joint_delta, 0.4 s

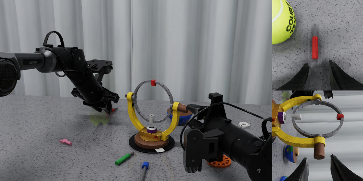R joints 21 90 -25 -15 -63 -79, 364 -121 109, 86 51 1, -1 0 100, 27. L joints -16 129 -113 -7 39 7, 572 126 32, 58 -23 -78, -33 -94 3, 24. Camera -311 -83 391, 94 12 -32, 13 -99 0

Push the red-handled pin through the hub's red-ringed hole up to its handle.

R500500500500500500501 L500494506514480500501
